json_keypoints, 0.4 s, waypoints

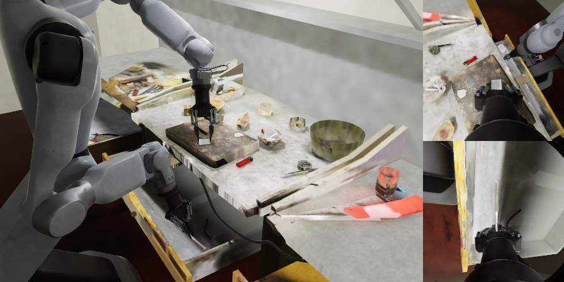R 292 -193 -193, 26 -30 -92, 96 19 21, 8. L 442 -23 41, -14 -33 -93, -93 37 1, 39. Camera -150 -1053 683, 45 75 -48, 86 -52 0
{"right": {"points": [260.2, -157.0, -82.8, 278.4, -195.4, -195.8, 304.8, -190.3, -190.0]}, "left": {"points": [459.2, 16.0, 152.7, 414.6, -12.2, 41.0, 469.3, -34.1, 40.2]}}

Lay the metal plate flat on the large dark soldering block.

{"right": {"points": [262.5, -157.5, -98.4, 283.4, -197.0, -210.2, 302.6, -193.2, -206.1]}, "left": {"points": [462.1, 14.9, 153.5, 426.9, -16.8, 41.3, 465.6, -32.2, 41.3]}}
